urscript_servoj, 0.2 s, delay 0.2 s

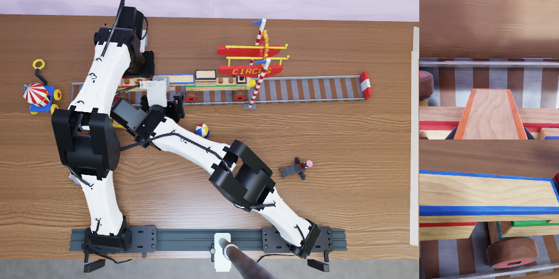R joints 56 138 112 -41 56 43, 407 115 119, 82 -27 -51, -13 -95 29, 70. L joints -7 127 111 -61 -3 -7, 483 207 119, 24 1 -97, 3 -100 -1, 31. Camera 40 21 912, 28 -2 -96, 0 -100 2
servoj([0.9778, 2.4024, 1.9473, -0.7074, 0.9849, 0.7419]) # right
rq_move(69) # right
servoj([-0.1255, 2.2137, 1.9303, -1.0580, -0.0482, -0.1288]) # left
rq_move(173) # left

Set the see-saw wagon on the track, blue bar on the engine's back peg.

rq_move(68) # right
servoj([-0.1305, 2.2165, 1.9140, -1.0360, -0.0505, -0.1332]) # left
rq_move(255) # left
